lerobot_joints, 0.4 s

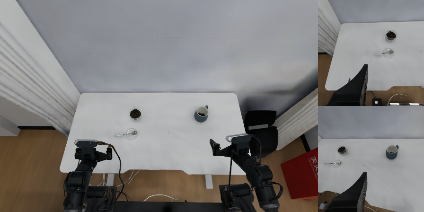R joints 6 29 -33 15 43 -6, 194 -245 400, 77 27 -58, 20 -96 -17, 98. L joints 1 26 -30 2 47 0, 183 307 376, 76 0 -65, -2 -100 -2, 98. Camera -90 18 1178, 51 2 -86, -1 -100 -2
{"right_j1.pos": 6.3, "right_j2.pos": 29.2, "right_j3.pos": -32.6, "right_j4.pos": 15.1, "right_j5.pos": 42.9, "right_j6.pos": -6.1, "right_grip.pos": 100, "left_j1.pos": 1.0, "left_j2.pos": 26.3, "left_j3.pos": -30.4, "left_j4.pos": 1.8, "left_j5.pos": 46.9, "left_j6.pos": -0.1, "left_grip.pos": 100}

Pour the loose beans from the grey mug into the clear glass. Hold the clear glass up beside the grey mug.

{"right_j1.pos": 9.8, "right_j2.pos": 43.3, "right_j3.pos": -36.4, "right_j4.pos": 20.6, "right_j5.pos": 28.7, "right_j6.pos": -5.7, "right_grip.pos": 100, "left_j1.pos": 0.3, "left_j2.pos": 39.2, "left_j3.pos": -32.2, "left_j4.pos": 0.6, "left_j5.pos": 33.2, "left_j6.pos": 1.0, "left_grip.pos": 100}
